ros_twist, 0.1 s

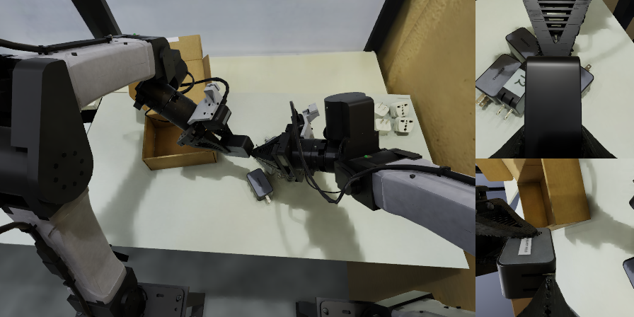R 290 -1 121, 27 85 -46, -15 -43 -89, 0. L 311 63 116, -24 -76 -60, -96 29 1, 29. Camera 38 -1 567, 47 8 -88, 7 -100 -5

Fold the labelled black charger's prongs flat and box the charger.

right_twist: {linear: {x: 0.015, y: 0.017, z: -0.005}, angular: {x: -0.10, y: -0.07, z: -0.12}}
right_gripper: {position: 0.000}
left_twist: {linear: {x: 0.000, y: 0.000, z: 0.000}, angular: {x: 0.00, y: 0.00, z: 0.00}}
left_gripper: {position: 0.018}
